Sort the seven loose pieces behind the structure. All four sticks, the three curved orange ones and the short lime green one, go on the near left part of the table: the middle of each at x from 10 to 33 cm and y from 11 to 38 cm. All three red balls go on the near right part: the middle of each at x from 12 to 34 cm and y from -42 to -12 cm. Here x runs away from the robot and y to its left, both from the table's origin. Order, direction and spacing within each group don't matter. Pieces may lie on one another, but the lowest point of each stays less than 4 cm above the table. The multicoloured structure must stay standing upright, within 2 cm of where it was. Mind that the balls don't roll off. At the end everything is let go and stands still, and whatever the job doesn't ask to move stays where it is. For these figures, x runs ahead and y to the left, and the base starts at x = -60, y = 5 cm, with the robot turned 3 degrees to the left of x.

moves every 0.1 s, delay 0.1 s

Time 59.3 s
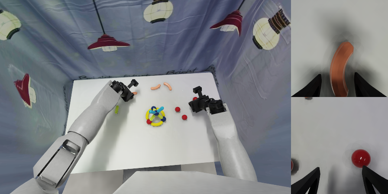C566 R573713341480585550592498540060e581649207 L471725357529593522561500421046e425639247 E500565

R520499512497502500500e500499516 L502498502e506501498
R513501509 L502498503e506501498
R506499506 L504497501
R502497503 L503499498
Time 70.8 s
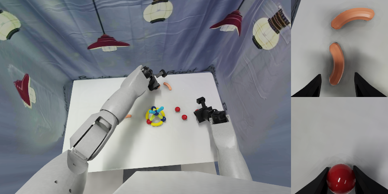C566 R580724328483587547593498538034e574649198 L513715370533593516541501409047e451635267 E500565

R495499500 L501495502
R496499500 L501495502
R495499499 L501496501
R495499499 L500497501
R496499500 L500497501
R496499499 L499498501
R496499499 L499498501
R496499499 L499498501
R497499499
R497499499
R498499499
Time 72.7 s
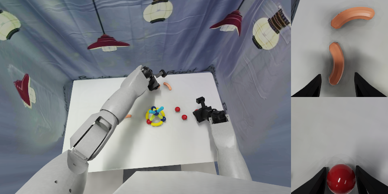C566 R579724328482587546593500538049e574649199 L513715370533593516542501409047e451635267 E500565

R503498500
R504498501
R504497501
R504498501
R504490499 L502503500500501500500
R504482498 L505507500
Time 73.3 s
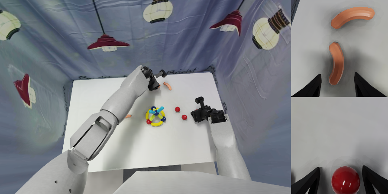C566 R577724328481587546592500538060e573649198 L513715370533593516541501409047e452635267 E500565

R505471492502500500500 L507512501500503500500
R505463488505500500500 L509513502500503500500
R507469478508500499500 L508511504500503500500
R508479469509500499500 L508509504
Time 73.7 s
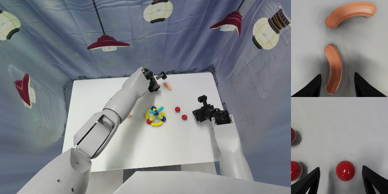C566 R577714327480585549592499538060e574648194 L514720370534593514539500408047e454634268 E500565

R505489465508500500500 L506507503
R504494466506500500500e489488461 L505505502
R500495474505500500500e489490471 L504503502
R499494480504500500500 L504501502
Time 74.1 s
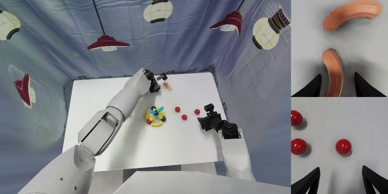C566 R581708314481579559592494538060e572644178 L515724370534593513538499407047e458633270 E500565

R500495486 L504499502
R502495491 L503498501
R502496496 L503498500
R501497499 L503499500
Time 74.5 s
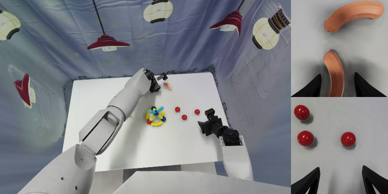C566 R581707309481577561592493538060e571642172 L516725371534593514538500407047e459632271 E500565

L503499500
L502499500
L501499500
L501498500
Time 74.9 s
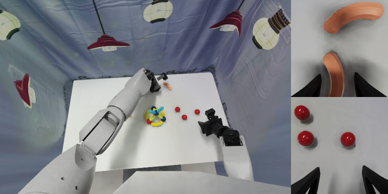C566 R581707309481577561592492538060e571642172 L516725371534593514538500407047e459632271 E500565

R500498500
R500498500
R500498500
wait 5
L499499500500501500495
L499499500500501500495
L499498501501500500490
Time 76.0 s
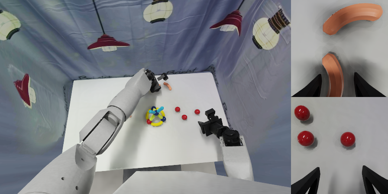C566 R581707309481577561592492538060e571642172 L516725371534593514537500407044e459632271 E500565

L498499500500500500490
L498500499500500500490
L499499500500500500490
L500499500500500500490
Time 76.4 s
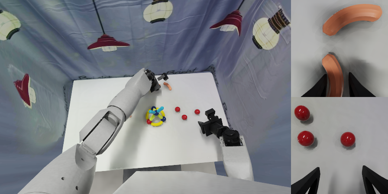C566 R581707309481577561592492538060e571642172 L517725371534593514537500407029e459632271 E500565

L500499500500500500490
L500499499500500500490
L500499500500500500495
L500499500500500500495
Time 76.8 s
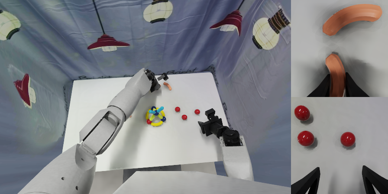C566 R581707309481577561592492538060e571642172 L517725371534593514537500407021e459632271 E500565

L497490499500500500495
L495482497500500500505
L484473488
L473472477
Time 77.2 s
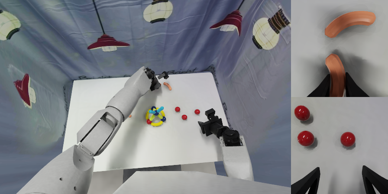C566 R581707309481577561592492538060e571642172 L517719371535592514537501407021e455634269 E500565

L463482461
L458493452
L457502446
L460505444
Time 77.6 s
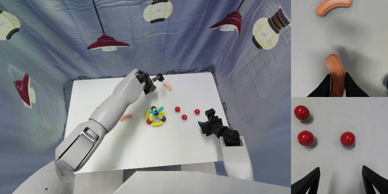C566 R581707309481577561592492538060e571642172 L506710358535592515536502407021e437638256 E500565

L462504446
L464502447
L464502448e467500448
L463503447e469498447
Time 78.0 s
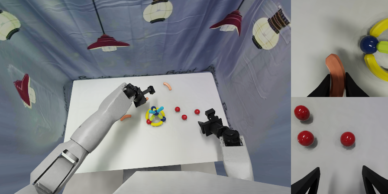C566 R581707309481577561592492538060e571642172 L493711339535593515536501407021e422640238 E500565

L464504444
L465504441
L464505445
L465504450
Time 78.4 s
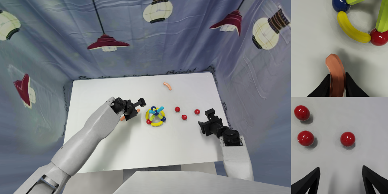C566 R581707309481577561592492538060e571642172 L480712319534593514537501407021e410638219 E500565

L470507455
L474510458
L480517466e493492470
L484520474e499496476
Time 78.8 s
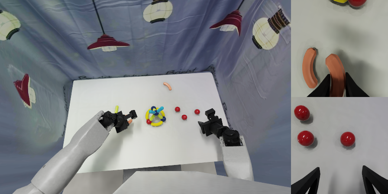C566 R581707309481577561592492538060e571642172 L469715304534593514537501407021e401634205 E500565

L492521485
L499521492
L501515498
L502509500
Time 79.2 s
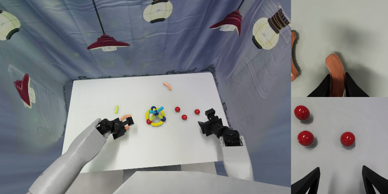C566 R581707309481577561592492538060e571642172 L465722298534593513537500407021e402633200 E500565

L502503502
L502500503
L501499503
L501499502
